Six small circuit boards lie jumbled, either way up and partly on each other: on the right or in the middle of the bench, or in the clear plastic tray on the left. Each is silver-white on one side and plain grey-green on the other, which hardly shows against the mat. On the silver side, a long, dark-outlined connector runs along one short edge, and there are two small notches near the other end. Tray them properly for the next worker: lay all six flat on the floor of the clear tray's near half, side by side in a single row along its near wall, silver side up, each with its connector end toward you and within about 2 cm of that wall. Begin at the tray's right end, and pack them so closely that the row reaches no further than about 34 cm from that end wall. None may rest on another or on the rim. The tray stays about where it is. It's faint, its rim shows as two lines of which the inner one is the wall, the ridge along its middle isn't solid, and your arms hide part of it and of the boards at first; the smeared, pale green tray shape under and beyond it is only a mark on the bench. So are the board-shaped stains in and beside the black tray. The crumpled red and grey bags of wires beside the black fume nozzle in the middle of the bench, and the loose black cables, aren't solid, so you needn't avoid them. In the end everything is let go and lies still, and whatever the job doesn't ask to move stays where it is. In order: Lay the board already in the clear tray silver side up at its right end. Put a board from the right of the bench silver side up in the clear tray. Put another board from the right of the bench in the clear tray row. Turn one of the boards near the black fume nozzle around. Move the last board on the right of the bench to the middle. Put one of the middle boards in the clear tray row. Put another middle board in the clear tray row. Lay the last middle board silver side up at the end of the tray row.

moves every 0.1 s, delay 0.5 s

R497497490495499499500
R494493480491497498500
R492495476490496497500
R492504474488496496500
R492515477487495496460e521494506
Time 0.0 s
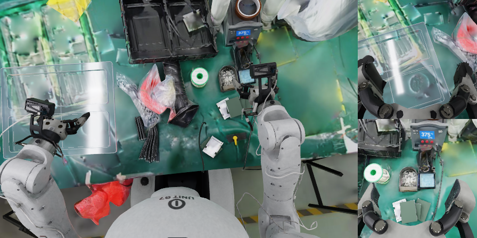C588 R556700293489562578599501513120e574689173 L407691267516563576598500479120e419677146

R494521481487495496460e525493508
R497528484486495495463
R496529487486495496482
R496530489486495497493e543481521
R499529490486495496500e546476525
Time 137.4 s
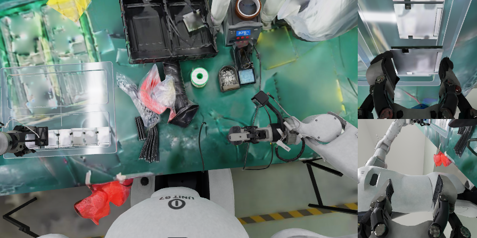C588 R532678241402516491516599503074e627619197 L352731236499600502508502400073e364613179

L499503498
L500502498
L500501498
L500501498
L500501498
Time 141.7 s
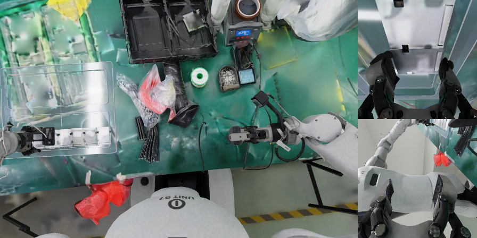C588 R532678241402516491516599503074e627619197 L351742235498600500508501400080e365620184

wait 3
L500489501
L500478501
L504470503501500496500
L511469503501500491500
L516472503501500488500
L521475504501500487500
L524477504500500486500
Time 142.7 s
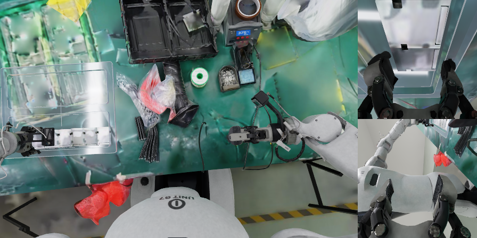C588 R532678241402516491516599503074e627619197 L351740234498600500508500400079e364619183

L525478504500500486500
L525480504501500487500
L525482504501500487500
L528483503500500486500
L526483503500500487500
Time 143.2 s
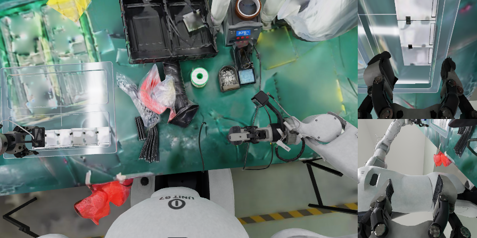C588 R532678241402516491516599503074e627619197 L361725236520598502508500400079e364612178

L514490503500500493500
L512492502501500494500
L516490502501500492500
L516490502500500492500
L511493501500500495500
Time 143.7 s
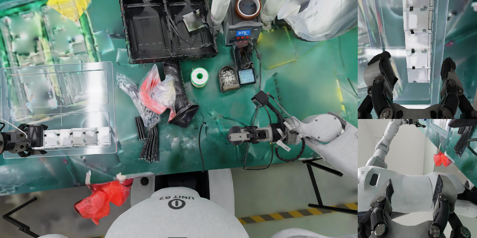C588 R532678241402516491516599503074e627619197 L375715237544590503508500400079e364611177

L509495502500500497500
L509495502
L508495502
L506496501500500499500
L506496501
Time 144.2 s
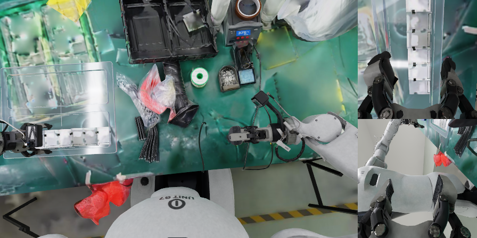C588 R532678241402516491516599503074e627619197 L381712238553585504508500400079e364610177

L506496501
L505496501500500499500
L504496501
L503497501
L501499501
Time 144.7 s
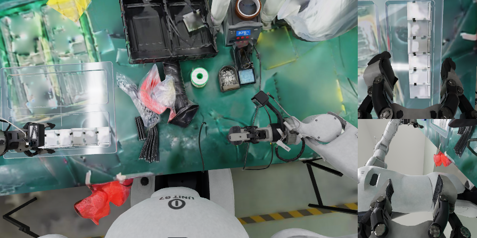C588 R532678241402516491516599503074e627619197 L385710239555583504508499400079e364610176

hold
hold
hold
hold
hold
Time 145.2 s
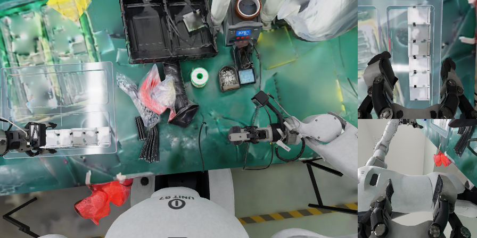C588 R532678241402516491516599503074e627619197 L387708239556583504508499400079e364609176

hold
hold
hold
hold
hold
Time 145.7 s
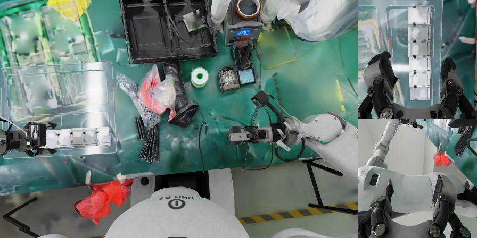C588 R532678241402516491516599503074e627619197 L386708239556583504508499400079e364609176

hold
hold
hold
hold
hold
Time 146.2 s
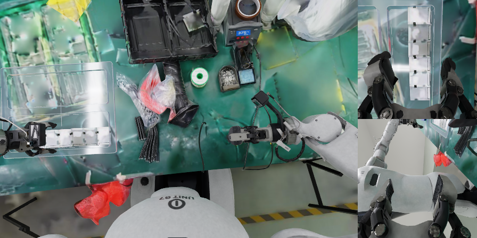C588 R532678241402516491516599503074e627619197 L386708239556583504508499400079e364609176

done
